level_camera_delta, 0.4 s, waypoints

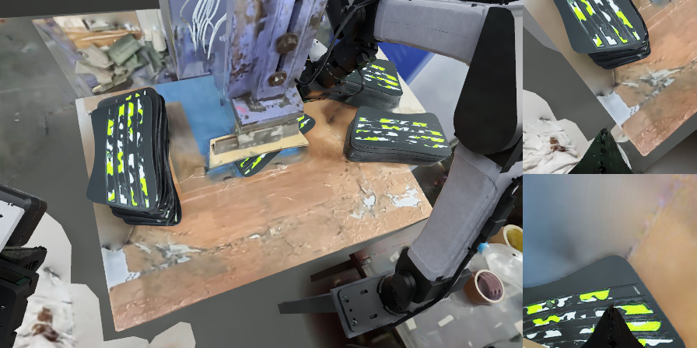R 149 527 421, -40 92 4, 86 36 37, 0. L -188 368 54, 18 83 53, 94 1 -33, 0. Camera 574, 13 90 41, 99 -14 0

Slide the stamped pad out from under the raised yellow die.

R472500532518502505500 L501501500500499499500
